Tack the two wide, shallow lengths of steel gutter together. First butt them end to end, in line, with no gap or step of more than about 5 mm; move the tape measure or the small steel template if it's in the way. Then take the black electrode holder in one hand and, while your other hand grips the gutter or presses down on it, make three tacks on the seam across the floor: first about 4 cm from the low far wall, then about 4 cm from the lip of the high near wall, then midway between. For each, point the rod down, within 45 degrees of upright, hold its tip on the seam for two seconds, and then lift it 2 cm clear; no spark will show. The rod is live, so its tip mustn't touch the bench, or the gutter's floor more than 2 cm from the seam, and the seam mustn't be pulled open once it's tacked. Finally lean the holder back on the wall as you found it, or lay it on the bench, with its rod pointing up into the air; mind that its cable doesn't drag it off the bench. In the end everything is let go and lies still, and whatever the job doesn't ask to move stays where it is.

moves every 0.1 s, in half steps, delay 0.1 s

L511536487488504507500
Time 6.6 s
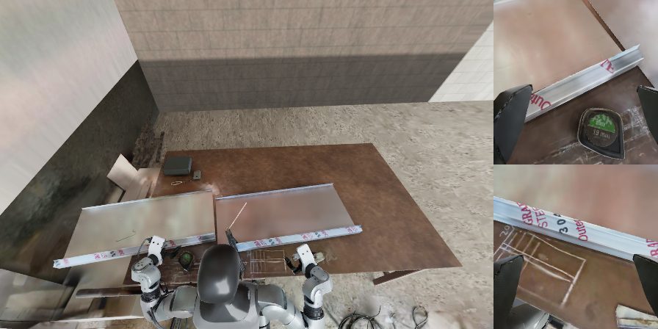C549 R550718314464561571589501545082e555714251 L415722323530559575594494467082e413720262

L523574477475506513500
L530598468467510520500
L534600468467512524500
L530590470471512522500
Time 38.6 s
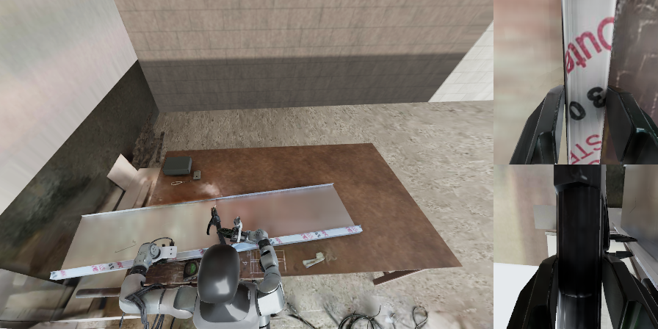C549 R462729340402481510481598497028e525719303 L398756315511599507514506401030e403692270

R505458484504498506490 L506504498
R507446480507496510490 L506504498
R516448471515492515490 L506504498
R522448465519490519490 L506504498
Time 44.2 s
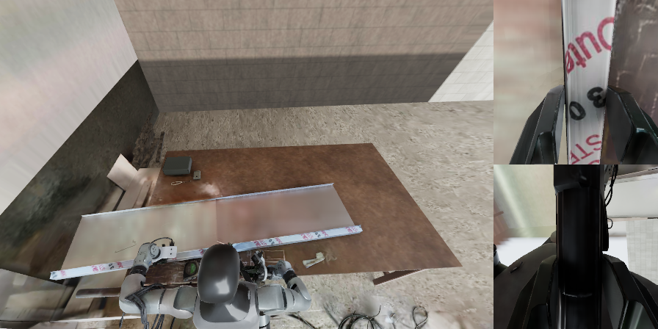C549 R492726296410457495460587472028e552721273 L398756315511599507514506401030e403692270

L506504498
L506504498
L506504498
L506504498
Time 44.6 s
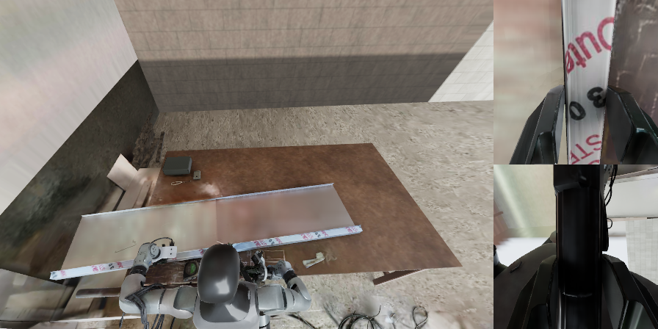C549 R492726296410458495461588472028e552721273 L398756315511599507514506401030e403692270

L506504498
L506504498
L506504498
L506504498
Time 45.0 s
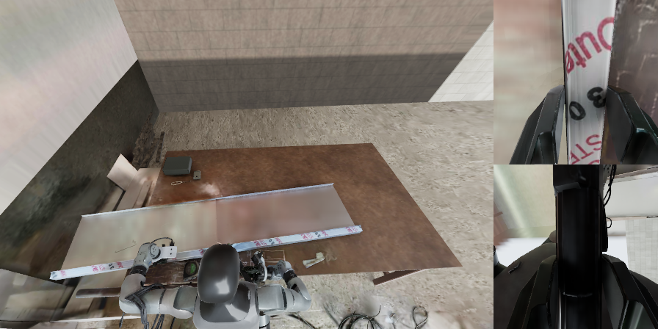C549 R492726295409458495461588472028e552721273 L398756315511599507514506401030e403692270

L506504498
L506504498
L506504498
L506504498
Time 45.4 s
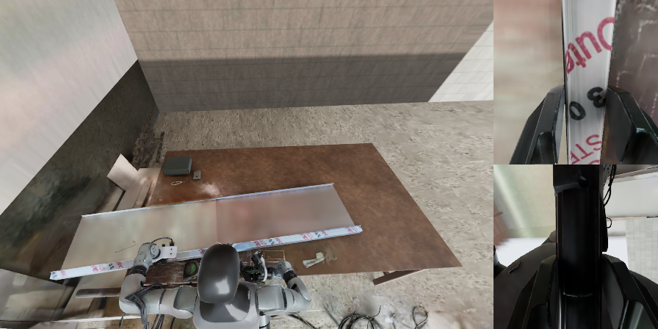C549 R492726295409458495461588472028e552721273 L398756315511599507514506401030e403692270

L506504498
L506504498
L506504498
L506504498
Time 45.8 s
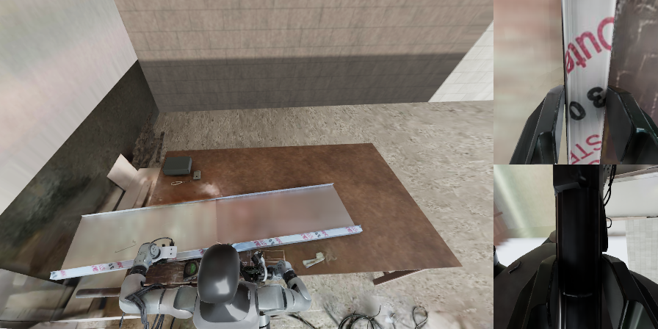C549 R492726296409458495461588472028e552721273 L398756315511599507514506401030e403692270

L506504498
L506504498
L506504498
R502478504502500502490 L506504498
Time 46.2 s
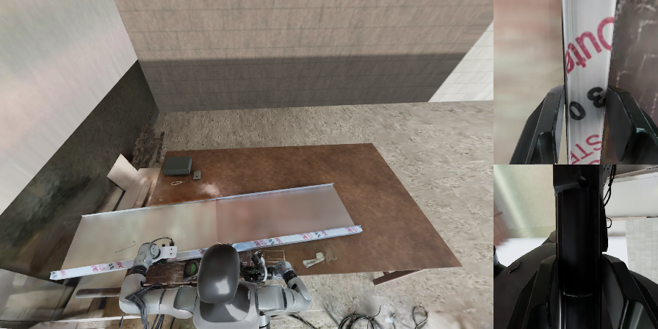C549 R492726296409458495461588472028e553720273 L398756315511599507514506401030e403692270

R506456508504500506490 L506504498
R505450518508500508490 L506504498
R504450528515502513490 L506504498
R481474561522500501490 L506504498
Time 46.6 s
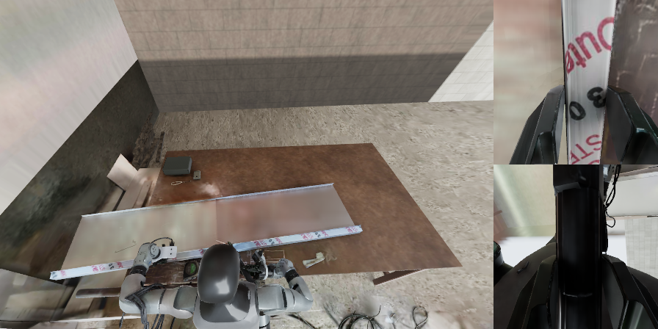C549 R493722297410458494461588473028e553719275 L398756315511599507514506401030e403692270

R463490590530500490490 L506504498
R457506600523502483490 L506504498
R465514586511504481490 L506504498
R475516561503504484490 L506504498
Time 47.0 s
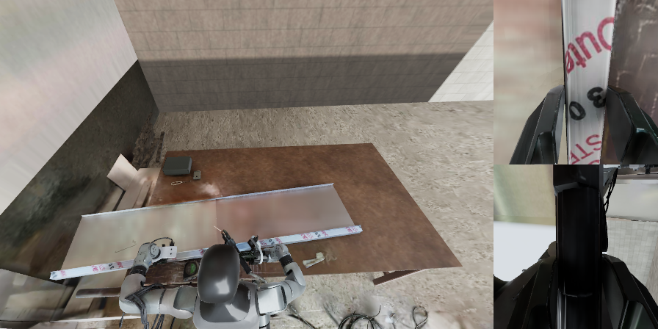C549 R487721310407466486468594486028e549719287 L398756315511599507514506401030e403692270

R483508547503502490490 L506504498
R490500529 L506504498
R495494516 L506504498
R497486510504502506490 L506504498
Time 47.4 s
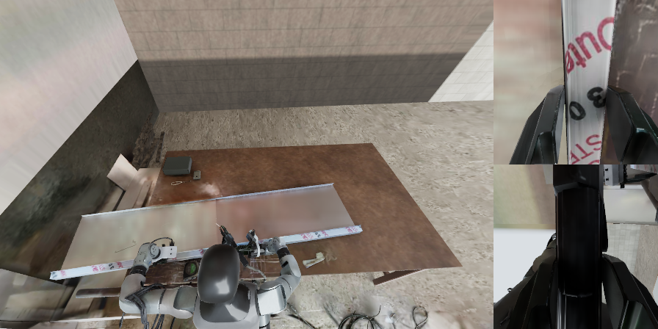C549 R484725316404475486477596486028e546718293 L398756315511599507514506401030e403692270

R496482508504502506490 L506504498
R497482510504502506490 L506504498
R497480510504502508490 L506504498
R498484508504502508490 L506504498
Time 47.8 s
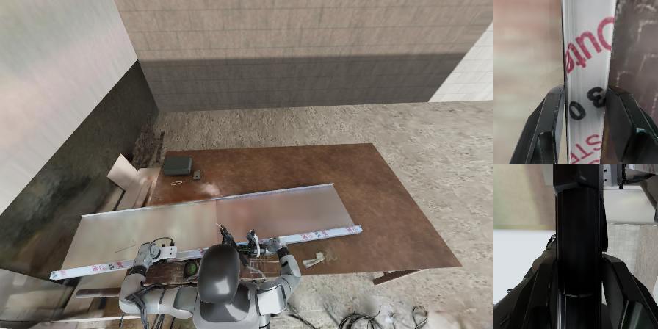C549 R484725316404475487477596486028e545718293 L398756315511599507514506401030e403692270

R500488506502502506490 L506504498
R500494504 L506504498
L506504498
L506504498
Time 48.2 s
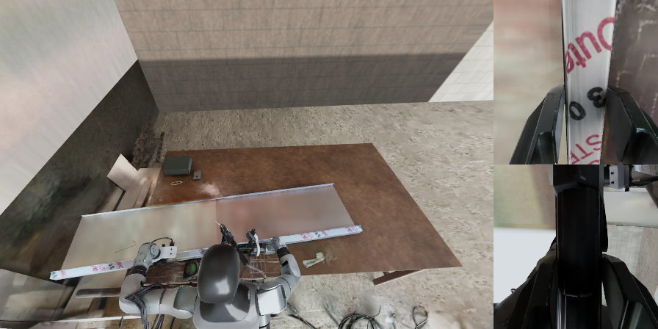C549 R484723317405473487474596487028e545718294 L398756315511599507514506401030e403692270

L506504498
L506504498
R498508506498500496490 L506504498
R499518510496500494490 L506504498
R499526512494500492490 L506504498
R498534506493500490490 L506504498
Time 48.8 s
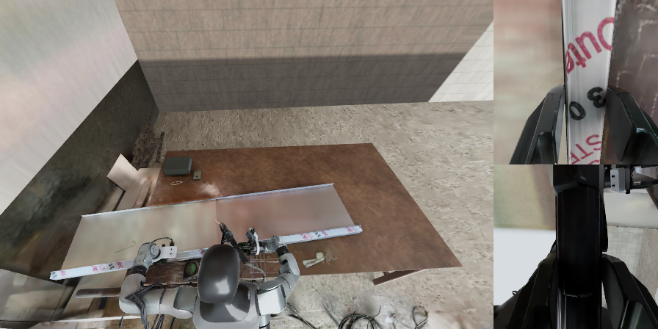C549 R484723319405473488474596487028e544717295 L398756315511599507514506401030e403692270

R500530504496500492490 L506504498
R500526500498500494490 L506504498
R502518498 L506504498
R500512498 L506504498
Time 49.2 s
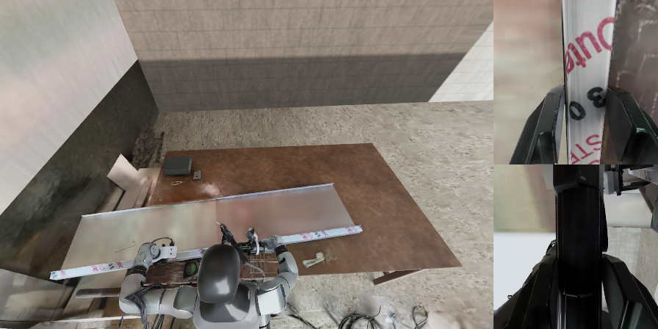C549 R484727319404475488477596485028e543717296 L398756315511599507514506401030e403692270

R502508498 L506504498
R502508498 L506504498
R502506498 L506504498
R502506498 L506504498
R502506498 L506504498
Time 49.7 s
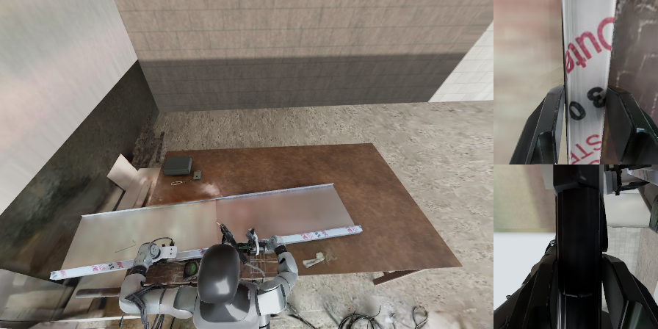C549 R484728319404475488477596485028e543718296 L398756315511599507514506401030e403692270

R502506498 L506504498
R500506500 L506504498
R500504500 L506504498
R500504500 L506504498
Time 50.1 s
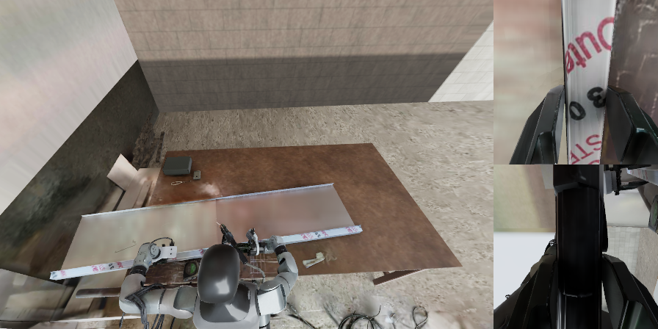C549 R484728319404475488477596485028e543718296 L398756315511599507514506401030e403692270

L506504500
L506504498
L506504498
L506504498
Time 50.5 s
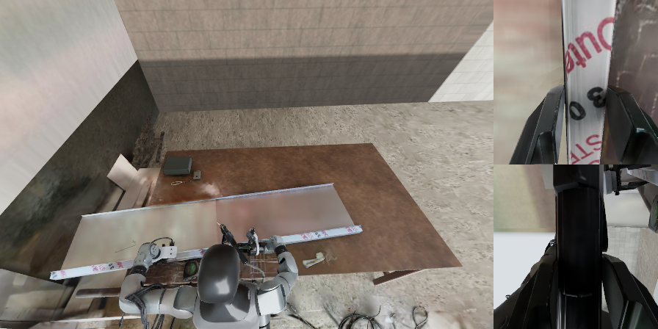C549 R484728319404475488477596485028e543717296 L398756315511599507514506401030e403692270

L506504498
L506504498
L506504498
L506504498
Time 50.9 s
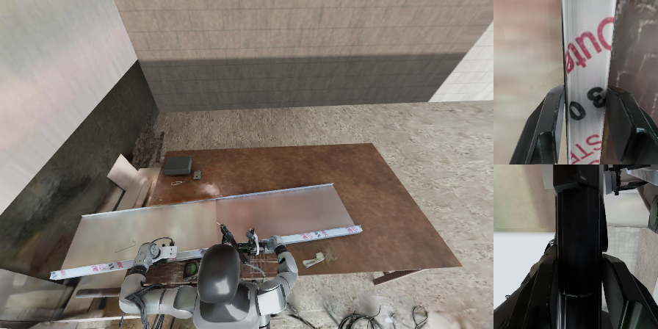C549 R484728319404475488477596485028e543717296 L398756315511599507514506401030e403692270

L506504498
L506504498
L506504498
L506504498
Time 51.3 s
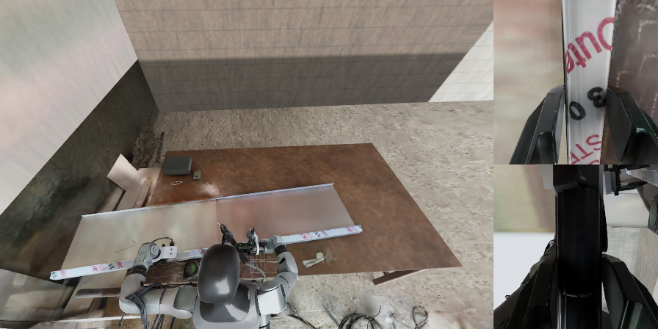C549 R484728320404476488477596485028e543717296 L398756315511599507514506401030e403692270

L506504498
L506504498
L506504498
L506504498
